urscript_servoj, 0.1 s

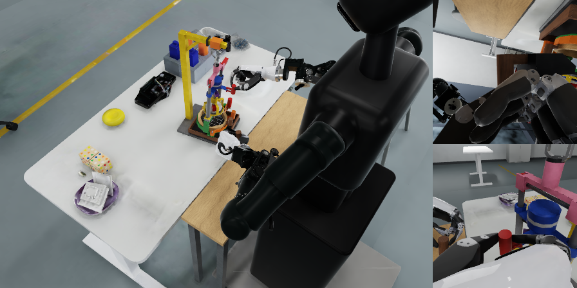R joints 27 -15 40 102 -86 -23 -33, 426 -11 253, 24 95 -22, 97 -24 0, 15, tips -15 126 190, -16 169 200, -26 128 150, -48 134 143, -69 139 137. L joints -21 40 -21 -118 75 35 34, 317 87 164, 19 -95 -24, 95 24 -20, 19, tips 57 136 191, 60 178 200, 60 135 146, 80 139 136, 101 145 128. Camera -145 775 1143, 40 -48 -78, -77 -64 0
servoj([0.4673, -0.2645, 0.6901, 1.7748, -1.5033, -0.4086, -0.5842]) # right
rq_move(216) # right
set_thumb([-0.015, 0.126, 0.190]) # right
set_index([-0.016, 0.169, 0.200]) # right
set_middle([-0.026, 0.128, 0.150]) # right
set_ring([-0.048, 0.134, 0.143]) # right
set_little([-0.069, 0.139, 0.137]) # right
servoj([-0.3658, 0.7002, -0.3662, -2.0667, 1.3165, 0.6173, 0.5935]) # left
rq_move(205) # left
set_thumb([0.057, 0.136, 0.191]) # left
set_index([0.060, 0.178, 0.200]) # left
set_middle([0.060, 0.135, 0.146]) # left
set_ring([0.080, 0.139, 0.136]) # left
set_little([0.101, 0.145, 0.128]) # left

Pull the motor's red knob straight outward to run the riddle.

servoj([0.4689, -0.2643, 0.6899, 1.7744, -1.5038, -0.4088, -0.5853]) # right
rq_move(255) # right
rq_move(255) # left
set_index([0.060, 0.177, 0.200]) # left
